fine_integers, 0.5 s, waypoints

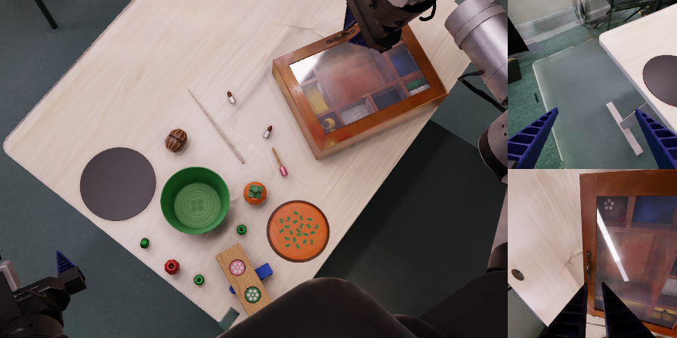R 486 -441 110, 27 3 -96, -96 8 -26, 20. L 431 231 86, 79 -10 -60, -15 -99 -3, 103. Camera 136 -16 1105, 23 -14 -96, -54 -84 0
48594,-44055,10951,-19746,21404,-2299,2025,43114,23066,8585,27691,-2260,13796,10340

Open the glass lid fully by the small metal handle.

49899,-44217,9673,-19486,22427,-3194,1478,43114,23066,8585,27691,-2260,13796,10340
